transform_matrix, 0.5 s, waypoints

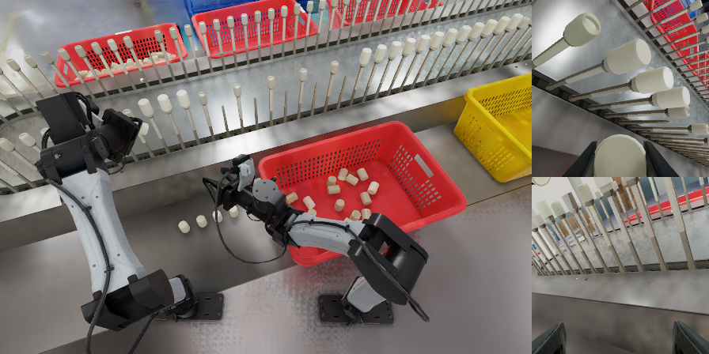R 285 148 243, 59 81 -1, 74 -54 -39, 65. L 335 322 381, 83 -8 -54, 42 -54 73, 28. Camera -116 -4 874, 54 3 -84, 2 -100 -2
right matrix: 0.322 0.743 0.586 0.285 -0.218 -0.545 0.810 0.148 0.921 -0.388 -0.013 0.243; gripper: 0.065
left matrix: 0.356 0.421 0.835 0.335 0.837 -0.541 -0.084 0.322 0.417 0.728 -0.545 0.381; gripper: 0.028

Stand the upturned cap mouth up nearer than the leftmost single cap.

right matrix: 0.407 0.882 0.235 0.280 -0.266 -0.131 0.955 0.171 0.874 -0.452 0.182 0.295; gripper: 0.066
left matrix: 0.287 0.372 0.883 0.294 0.958 -0.138 -0.253 0.284 0.028 0.918 -0.396 0.388; gripper: 0.023
